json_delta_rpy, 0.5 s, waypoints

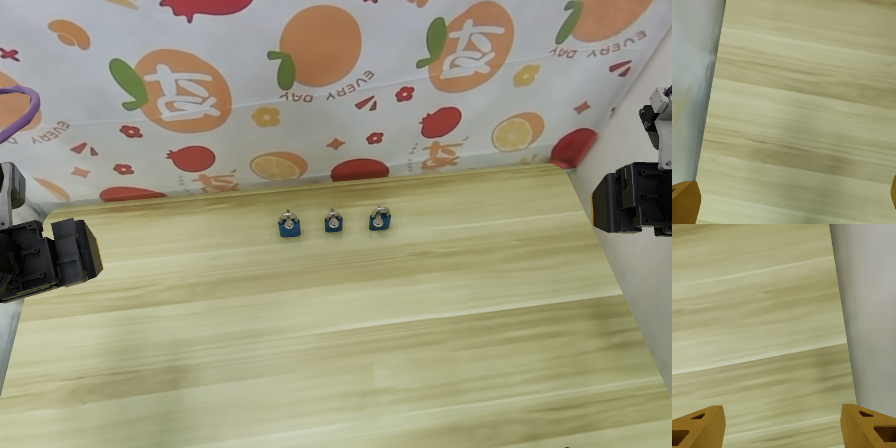R 265 -319 248, 41 -6 -91, -15 -99 0, 54. L 268 326 237, 36 11 -93, 22 -97 -2, 91. Camera 1 39 695, 54 -6 -84, -11 -99 0

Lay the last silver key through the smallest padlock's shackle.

{"right": {"position": {"x": 0.1, "y": -0.2, "z": 0.0}, "rotation": {"roll": 0.0, "pitch": 0.0, "yaw": -0.1}, "grip": 0.59}, "left": {"position": {"x": -0.7, "y": -10.6, "z": 10.9}, "rotation": {"roll": -0.8, "pitch": -2.5, "yaw": -5.1}, "grip": 1.00}}
